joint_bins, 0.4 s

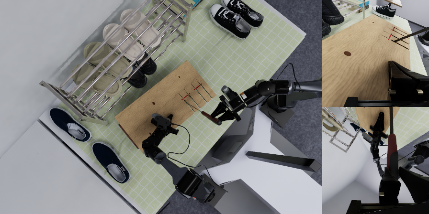R joints 40 73 -58 68 34 68, 213 33 315, 23 91 -35, -85 1 -53, 30. L joints 2 110 -64 -66 64 111, 361 137 103, 10 -81 -58, -94 -27 20, 0. Camera 328 259 1358, 8 -10 -99, -75 -67 1

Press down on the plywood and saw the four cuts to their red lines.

128 128 128 128 128 128 0 128 128 128 128 128 128 1
